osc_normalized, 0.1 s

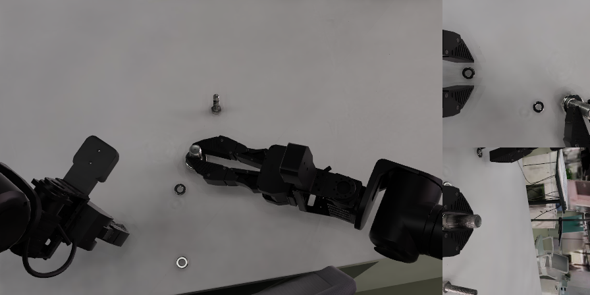R 494 37 42, 48 83 -29, 87 -50 0, 19. L 408 203 30, 13 -13 -98, -70 -71 0, 34. Camera 158 59 1033, 33 -6 -94, -17 -98 0

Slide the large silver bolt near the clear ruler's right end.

[0.040, -0.060, 0.018, 0.002, 0.004, -0.041, 1.00, 0.000, 0.000, 0.000, 0.000, 0.000, 0.000, 0.38]
